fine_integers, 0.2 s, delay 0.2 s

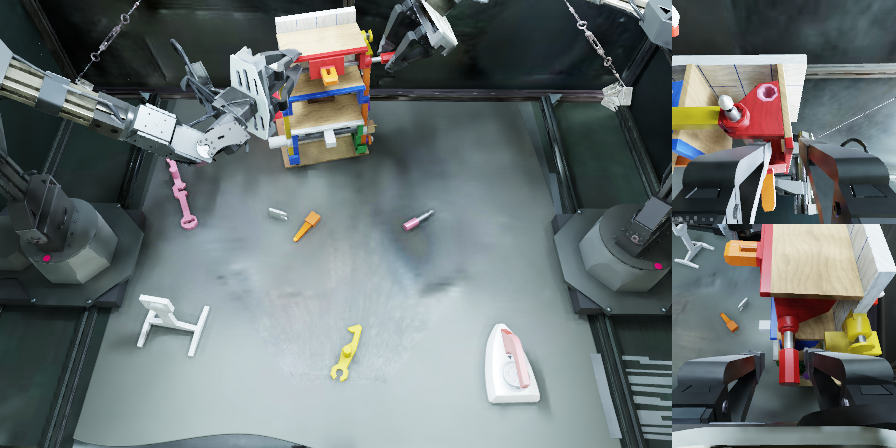R 262 -66 247, -18 69 -70, 97 23 -2, 31. L 211 84 277, 85 -52 2, -2 0 100, 21. Camera -428 0 810, 54 2 -84, 2 -100 -1
26187,-6571,24679,-15193,-19089,-6121,3143,21130,8357,27749,14074,7787,8074,2106

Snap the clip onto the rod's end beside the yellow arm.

25526,-11570,28849,-15621,-19023,-6199,3166,15618,12075,27704,13879,8219,7781,2166
